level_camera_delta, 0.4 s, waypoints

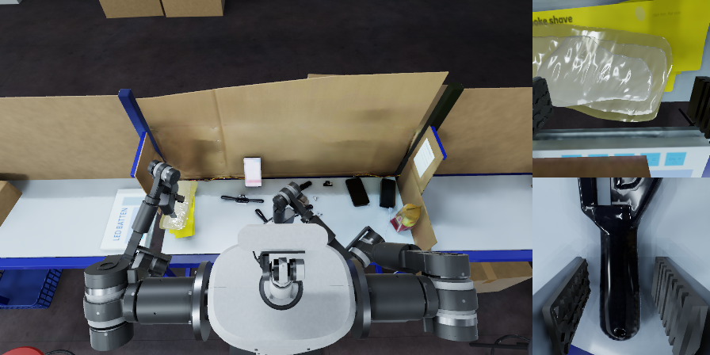R 34 1264 553, 0 100 0, 79 0 61, 37. L -412 1166 641, -1 100 -2, 0 -2 -100, 80. Camera 1281, -1 83 56, 100 2 0

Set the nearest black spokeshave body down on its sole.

R502502499499500501498 L500500500500500500500
